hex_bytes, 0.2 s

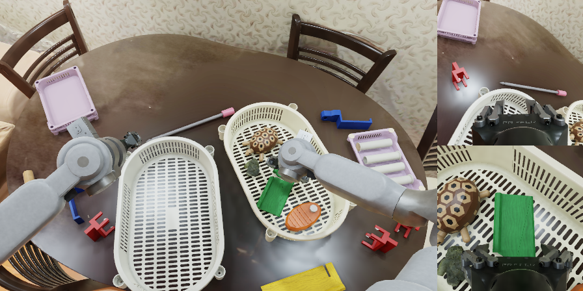R 223 1011 523, 11 94 33, 89 6 -46, 95. L -232 778 495, 4 76 65, 83 -38 39, 39. Camera 1026, 0 85 53, 100 0 0

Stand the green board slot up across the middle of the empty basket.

7FD7FC7FC8008008001038008008008008008009C4
